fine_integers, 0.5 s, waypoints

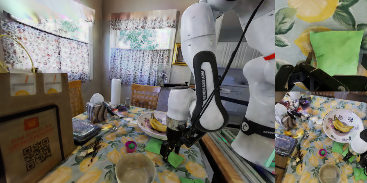R 307 -21 9, -1 -3 -100, 67 75 -3, 87. Camera 413 462 414, 16 -97 -20, -98 -18 8
30715,-2105,902,-11193,-29325,561,8721

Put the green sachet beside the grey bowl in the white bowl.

30325,-2322,311,-10880,-29508,-40,8757
